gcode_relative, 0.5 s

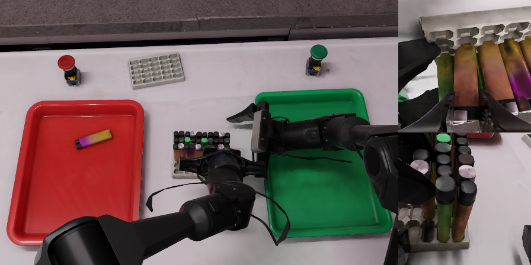R 373 -90 27, 19 83 -52, 98 -14 12, 100. L 336 -56 70, 71 4 -70, 8 99 14, 22. Camera -2 0 871, 43 -2 -90, -6 -100 0

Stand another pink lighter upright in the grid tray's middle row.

T1 G91 G1 X0.0 Y0.0 Z0.4 A0.0 B0.0 C0.0 S99.8
T2 G91 G1 X-0.6 Y0.5 Z-0.5 A0.0 B0.0 C-0.3 S34.3
